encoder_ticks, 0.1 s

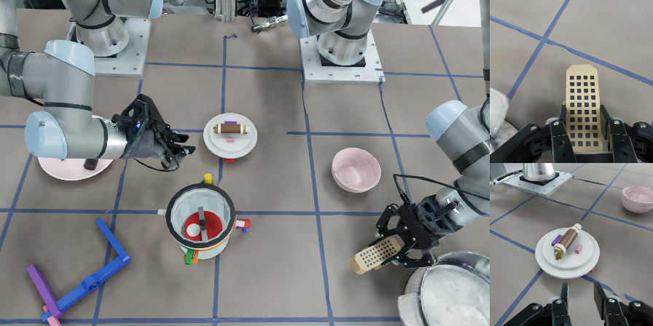R joints 88 -71 111 -99 -49 -135, 429 -80 111, -37 67 -64, 87 49 1, 33. L joints -69 -120 -102 -46 60 -275, 666 346 69, 21 -45 -87, -90 -44 0, 39. Camera 876 14 801, -50 5 -86, 1 100 5
3047,1240,3310,921,1486,513,33,1264,686,890,1523,2729,-1079,39

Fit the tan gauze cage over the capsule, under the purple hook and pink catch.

3047,1240,3310,921,1486,513,33,1253,703,871,1534,2728,-1081,0
